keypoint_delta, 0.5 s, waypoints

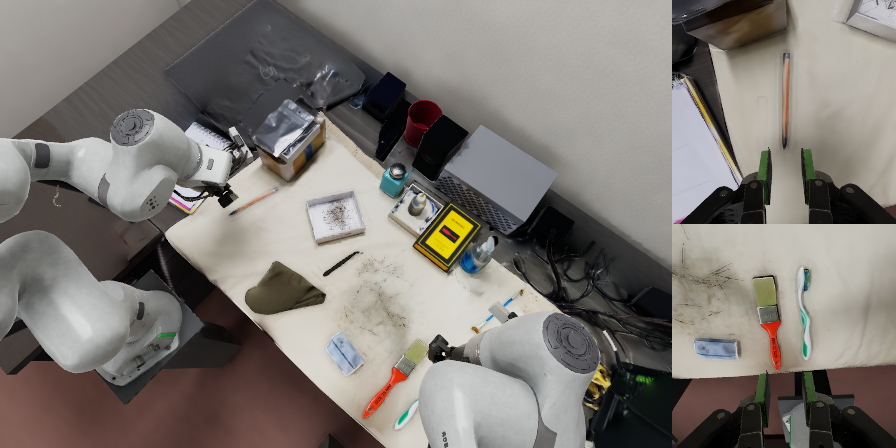R 201 796 -19, -17 98 -12, 70 4 -71, 32. L -253 865 382, 18 98 12, 57 -1 -82, 29. Camera 987, 0 94 33, 100 0 0

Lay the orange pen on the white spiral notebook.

R512497512501502492509498487 L503541504494503490493502500
